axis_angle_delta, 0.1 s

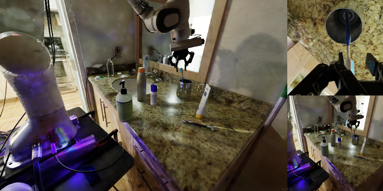R 631 -209 172, 29 -5 -96, -56 80 -21, 44. Camera -18 -507 327, 66 61 -44, 68 -73 2

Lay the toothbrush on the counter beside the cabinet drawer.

position: 1.3 -0.3 -2.6; rotation: -0.24 -0.32 0.92 1.0; gripper: 3.9
